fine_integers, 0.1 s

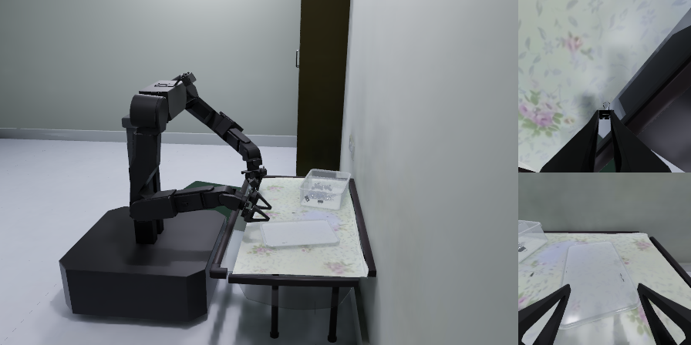R 438 -217 105, 93 1 -37, 2 -100 1, 99. L 338 203 27, 13 -16 -98, -79 -62 -1, 17. Camera 598 -1754 828, -12 93 -34, 99 12 0
43814,-21700,10465,-25967,-329,-17615,9918,33800,20337,2698,27345,-13326,2922,1652

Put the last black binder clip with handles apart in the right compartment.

43744,-21748,10189,-25962,-322,-17612,9918,33471,19974,2511,27232,-13354,2857,834
